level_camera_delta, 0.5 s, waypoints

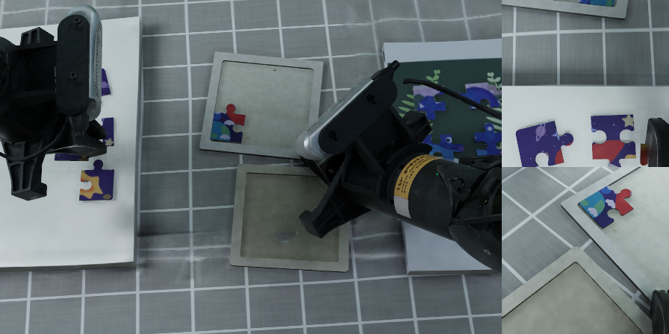R 49 695 343, -55 64 54, 71 1 71, 0. L -151 647 338, 47 88 9, 4 8 -100, 7. Camera 711, -1 90 43, 100 2 0

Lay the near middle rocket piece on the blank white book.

R500500500 L469514479497496499495
